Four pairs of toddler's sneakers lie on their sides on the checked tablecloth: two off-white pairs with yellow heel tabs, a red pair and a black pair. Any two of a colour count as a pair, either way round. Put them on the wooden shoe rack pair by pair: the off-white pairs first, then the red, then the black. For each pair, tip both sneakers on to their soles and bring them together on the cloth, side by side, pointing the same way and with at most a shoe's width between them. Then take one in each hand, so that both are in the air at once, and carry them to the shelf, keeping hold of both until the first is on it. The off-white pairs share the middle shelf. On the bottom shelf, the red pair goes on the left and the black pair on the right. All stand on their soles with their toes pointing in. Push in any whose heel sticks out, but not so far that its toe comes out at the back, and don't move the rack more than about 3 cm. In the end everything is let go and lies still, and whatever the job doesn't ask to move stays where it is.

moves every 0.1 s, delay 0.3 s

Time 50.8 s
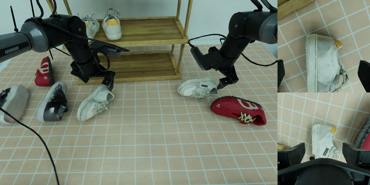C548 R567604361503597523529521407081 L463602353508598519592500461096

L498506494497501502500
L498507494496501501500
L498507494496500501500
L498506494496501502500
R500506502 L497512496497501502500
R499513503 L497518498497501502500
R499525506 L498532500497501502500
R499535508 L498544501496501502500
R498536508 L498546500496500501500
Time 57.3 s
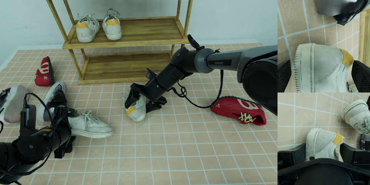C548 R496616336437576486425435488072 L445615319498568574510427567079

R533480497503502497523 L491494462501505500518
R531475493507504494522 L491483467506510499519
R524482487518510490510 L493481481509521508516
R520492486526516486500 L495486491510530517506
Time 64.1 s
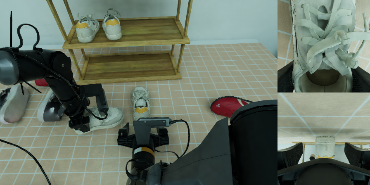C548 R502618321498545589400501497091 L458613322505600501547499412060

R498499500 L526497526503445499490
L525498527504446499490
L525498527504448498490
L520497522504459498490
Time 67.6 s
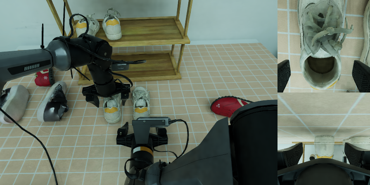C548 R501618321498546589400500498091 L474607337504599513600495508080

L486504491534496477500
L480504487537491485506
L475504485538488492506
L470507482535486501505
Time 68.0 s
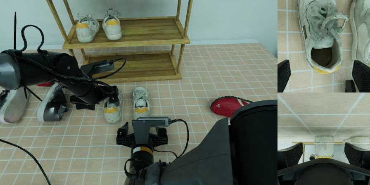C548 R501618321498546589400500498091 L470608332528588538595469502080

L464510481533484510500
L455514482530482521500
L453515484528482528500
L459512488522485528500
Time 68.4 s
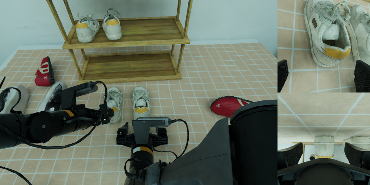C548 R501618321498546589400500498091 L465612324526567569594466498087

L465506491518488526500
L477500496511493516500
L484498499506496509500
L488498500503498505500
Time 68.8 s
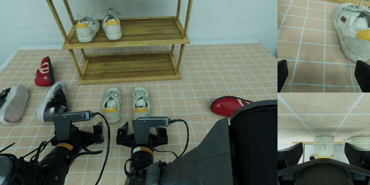C548 R501618321498546589400500498091 L455617319498551586599492507087

L490500499502498504500
L490500499502498504500
L490500499502498504500
L490500499501498503500
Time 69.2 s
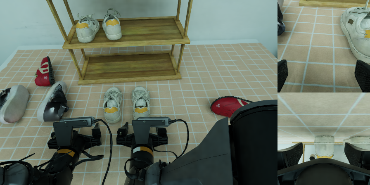C548 R501618321498546589400500498091 L454616319494547588600498508087

L490499499501498503500
L490499499501498503500
L490499499501498503500
L491499499501498502500
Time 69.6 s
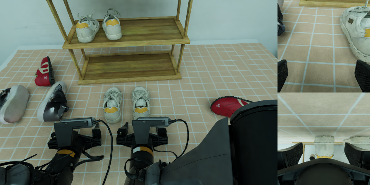C548 R501618321498546589400500498091 L454616318494547588600498508087

L491499499501498502500
L491499499501498502500
L491499500501499503500
L491499499501499503500
R500501507502500500500 L491499499501498502500
R499502515505500500500 L490499499501498502500
R499504529506500500494 L491499499501498502500
R501507541507500500494 L491499499501499503500
R502507542506500499500 L491499499501499503500
R502507538504500499500 L491499499501498502500
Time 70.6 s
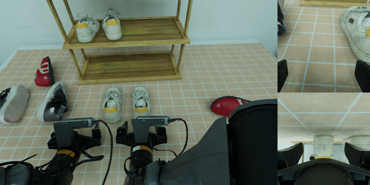C548 R500619324497544590400499497088 L453616318493547588600499508087

R501505527 L491499499501498502500
R501505518 L491499500501498502500
R500505509500499499460 L491499500501499503500
R500505504500499498460 L491499499501499502500
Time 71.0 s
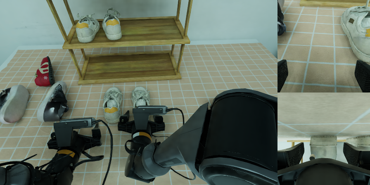C548 R500620337498539592400499498086 L453616318493547588600499508087

R501505502500499498460 L491499499501498502500
R501505502500499498460 L491499499501498502500
R501499502500499498460 L492499500501498502500
R500493502500500498460 L494499500502499502500
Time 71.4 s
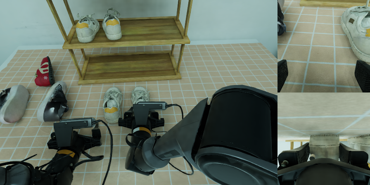C548 R500620338498539592400498498060 L453616318493547588600499508087

R504478502 L502500502502499502500
R507464503 L509500503502500502500
R527460505502499499490 L523499507503500502505
R548465507503500498490 L533498509504501503505
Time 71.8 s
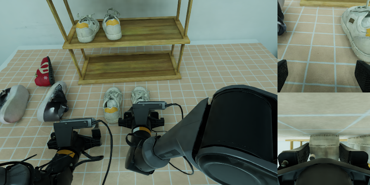C548 R500619338498541591400500497060 L454617318494547588600499508087

R565479506 L542500515506499503505
R569487504 L546502520507498503500
R552483503503500501490 L536505530506496502500
R536476502504500502490 L525507536506495502500
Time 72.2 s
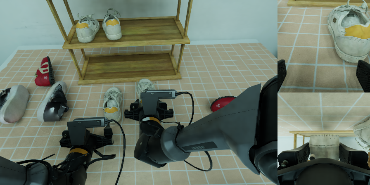C548 R511608340498541591400502497060 L466617321496545589600499505092

R516464503506499501490 L508507538504496502500
R507457502507499501490 L497505538503497502500
R503453502507499500490 L493502529502499502500
R503452502507500500490 L494503521
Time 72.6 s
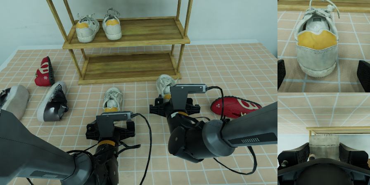C548 R525602340498539592400499498060 L477620332493541591600499508093

R502451504507500501490 L496503511501500502460
R501451504507500501490 L497502505500500502460
R500451507506500501490 L497501502500499502460
R501451509506501500490 L498500501500500502460
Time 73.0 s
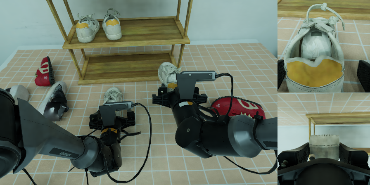C548 R525588341496534594400498496060 L476621339492540591600499509080

R501452514506501499490 L497496501501499501460
R501453517506502499490 L497492501501499501460
R502456520506502498490 L497479502
R502459521506502498490 L497466502
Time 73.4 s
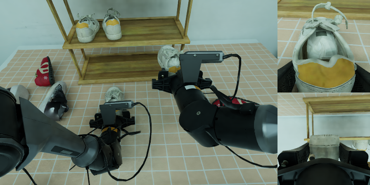C548 R524574343495529596400498495060 L476621340492540591600500509062

R502468518505502499490 L496462502
R502476515504502499490 L495463502502498500490
R502487510 L495476502502498500490
R501494507 L495485502
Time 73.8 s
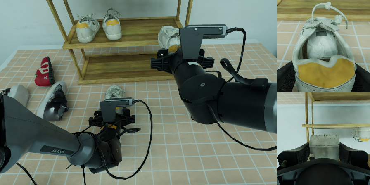C548 R524562349497524597400499497060 L476615339493541591600501508062

R501498505 L496491502502498500490
R500499504 L496492503503498500490
R500498504 L496491503503498500490
R501498504 L496491503503498500490
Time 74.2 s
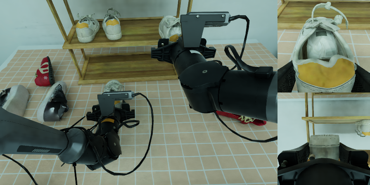C548 R524559350497522597400499498060 L476611339492542590600501508062

R501498504 L496491503503498500490
R501498504 L496491503503498500490
R500498504 L496491503503498499490
R500498503 L496491503503498499490
R500498503 L496491503503498500490
R501498503 L496492503503498500490
R501498502 L496492503503498500490
R499497513 L496486504503501497490
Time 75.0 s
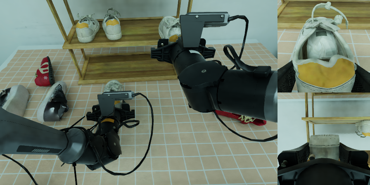C548 R524559351498523597400499498060 L476611339493542590600501508062

R498496523 L496480505503505495490
R496496547 L497469505503513488490
R495497565 L496463504502520482490
R496501577502499498490 L498457501500524478490
R497506580502498498490 L501453497497525478490
R497512573 L503450494495523484490
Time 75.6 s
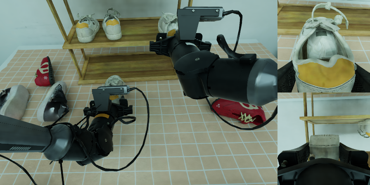C548 R523559363499523597400498499060 L476603341507540591599490497062

R497515566 L503449493493521490490
R498517553500499499490 L502450494492514501490
R499517544499499499490 L501449496491508509490
R500516531497499499490 L503461496494505511490
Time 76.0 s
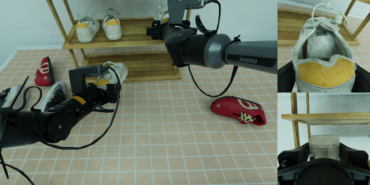C548 R522565388498523597400498499060 L476588340539541583591468473062

R500509517 L499472499498499509490
R501502507 L496480504502494506490
R501504507499501500490 L496471507506490509490
R501508507498500500490 L498461511511486510490
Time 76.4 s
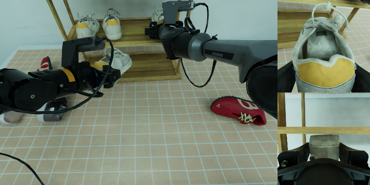C548 R521572399497526596400500497060 L478576339542552575591473468062

R501511507497500500490 L499457513514483511490
R502511504497500500517 L500467514515482509490
R502511503497500500517 L499477514516481508490
R502510498498500500515 L500485515517483507490
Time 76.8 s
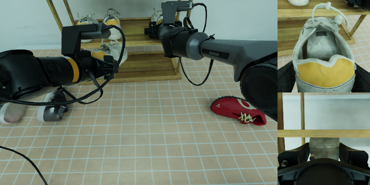C548 R520572401497527596400499497060 L477566341526549583597486478062

R500507494 L501487516519484506490
R500504479 L506487520518487504490
R499499464 L509487523517489503490
R506495451498497497500 L516487528511493502490
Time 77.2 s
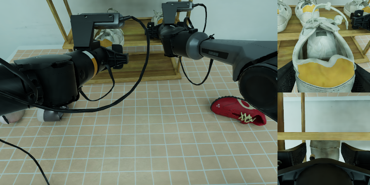C548 R521573401498528596400500498076 L479562345507536593600498493062

R512494444497494493500 L520488531507495502490
R531504444492485485505 L525489536504497502490
R546516446488478479505 L526490540502498502490
R558528449483472473507 L528496550
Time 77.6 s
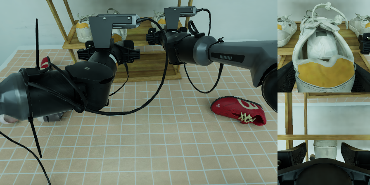C548 R523573387496531595400502495076 L485559353499525597600500501062

R563535450481469469500 L531502559501499500490
R564539451478467467506 L526510565
R565541450475467467500 L518516568501500500490
R565543448472466467506 L506518564
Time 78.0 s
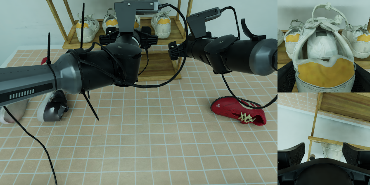C548 R541578371482547586408523468084 L495558369498523597600501502062

R567544446469466468500 L499518558
R567540446467466470506 L496518545499500500490
R569540446465467472500 L496517535497500500490
R566539445464470477506 L497515523496501499490
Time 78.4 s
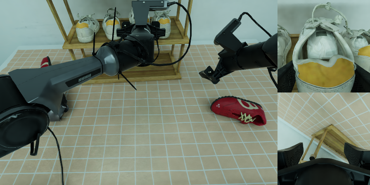C548 R564589356477576561439538430091 L499566390496523597600502503062

R562536446464472480500 L500513514496501499490
R546527457471480487500 L500508507497501499490
R532520467478486492500 L500507505
R517512480487493497500 L500507503498501500515
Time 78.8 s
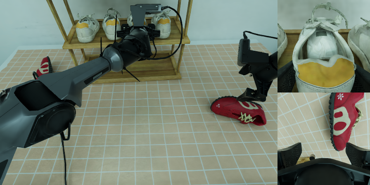C548 R587599341487596524478521405098 L497573399496527596600502504062

R507508489493496499500 L500506502498501500515
R502506493496499500500 L500505494498501500514
R501505495497500501500 L500503487
R500505496497500501500 L499500472
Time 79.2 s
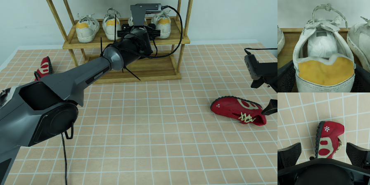C548 R595603335493599508491507401098 L498573400497528596600501503075

R500505496497500501500 L501494459
R500505496497500501500 L502491459
R500505496497500501500 L500491466
R500505495497500501500 L497495481
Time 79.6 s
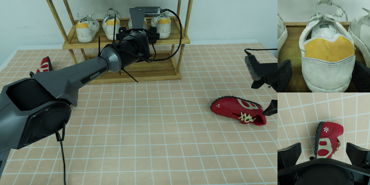C548 R595603335494599508491507401098 L497574393497531595600502503076

R500505496 L494499491
R500503497 L493501497
R500503498 L494502499
R500503498 L495501499
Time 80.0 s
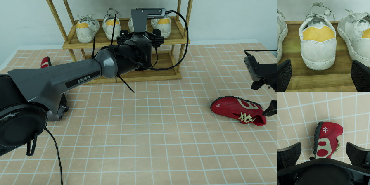C548 R595603334493600507491506401098 L500571385500529596600500500076

R500502498 L495501499
R500502498 L495501499
R500502498 L495501499
R500502498 L495501499
R500502498 L495501499
R500502498 L496500499
R500502498 L497500499
R500501498
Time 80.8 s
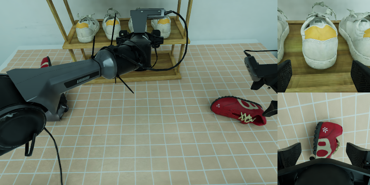C548 R595604334493600506492506401098 L499571384499530596600500501076

hold
hold
hold
L493500495498499500500
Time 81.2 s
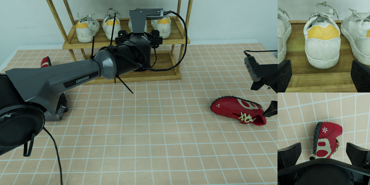C548 R595604334493600506491505401098 L498571384498530595600501502076

L487499490496498500500
L466501482490495499500
L448504475485493497500
L431510472481492497506
L419513474479491497506
L417518477479491497506
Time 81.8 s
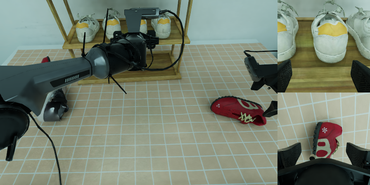C548 R595604334493600506491505400098 L491570378495537593600500505076

L419521478480492497500
L421524481482492497505
L423525484484492497500
L424527490485492497505
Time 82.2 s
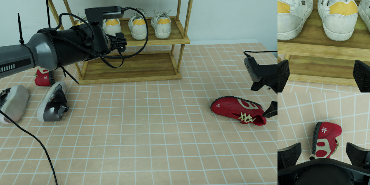C548 R595604334493600505491505400098 L462574369485557581598500519084

L425528494486491497500
L426530502487491497505
L427531507487492497500
L430534518488493496505
